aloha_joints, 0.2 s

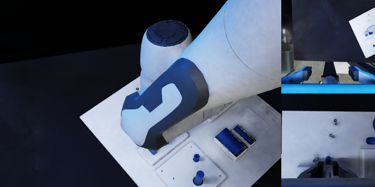R joints 14 29 1 -130 -3 160 36, 515 -110 48, 2 -1 -100, 45 -89 2, 19. L joints 0 -38 1 -160 0 119 46, 321 258 307, -4 0 -100, 0 -100 0, 78. Camera 128 27 750, 54 -13 -83, -23 -97 0
[0.007, -0.663, 0.017, -2.785, 0.008, 2.084, 0.805, 1.00, 0.250, 0.513, 0.011, -2.261, -0.057, 2.795, 0.631, 0.24]

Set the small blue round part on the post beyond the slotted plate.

[0.007, -0.663, 0.017, -2.785, 0.008, 2.084, 0.805, 1.00, 0.238, 0.518, 0.020, -2.251, -0.048, 2.772, 0.619, 0.24]
